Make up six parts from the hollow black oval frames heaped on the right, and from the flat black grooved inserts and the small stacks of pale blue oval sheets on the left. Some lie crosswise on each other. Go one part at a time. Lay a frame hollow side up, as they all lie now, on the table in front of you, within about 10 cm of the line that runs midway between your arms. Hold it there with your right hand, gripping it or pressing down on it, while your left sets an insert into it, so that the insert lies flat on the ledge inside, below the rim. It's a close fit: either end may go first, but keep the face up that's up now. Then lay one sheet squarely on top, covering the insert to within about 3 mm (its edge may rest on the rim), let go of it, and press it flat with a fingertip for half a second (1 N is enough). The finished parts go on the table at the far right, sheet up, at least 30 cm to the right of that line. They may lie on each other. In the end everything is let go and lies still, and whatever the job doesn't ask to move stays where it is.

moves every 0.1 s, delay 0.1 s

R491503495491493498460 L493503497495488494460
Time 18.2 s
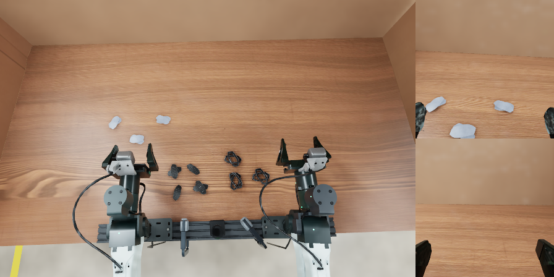C571 R559680310492502600600500508095 L432682305496510599600501504094

R482506489483486495460 L485506494489475489460
R480501482483483493472 L502507494480475486464
R483495479488483492490 L516499495477476485482
R485504479484484492500 L523500496474477486492
R485510479480484491500 L523502497474475486500
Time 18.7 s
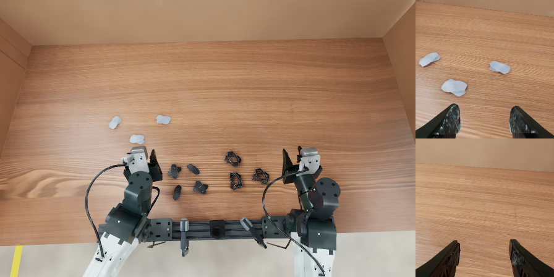C571 R555691303480533592598500521046 L441694302488548587599499514038

R485511479477483490500 L525501498475473484500
R487513480476484489500 L531502499475473482500
R485513481477483488500 L535504500475473478500
R485514481477483487500 L540509499474475475500
R486515481477483485500 L543510497474476472500
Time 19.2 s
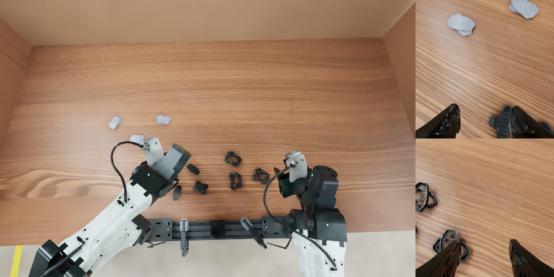C571 R549704291469571563591503541046 L450700297473584546591507541038

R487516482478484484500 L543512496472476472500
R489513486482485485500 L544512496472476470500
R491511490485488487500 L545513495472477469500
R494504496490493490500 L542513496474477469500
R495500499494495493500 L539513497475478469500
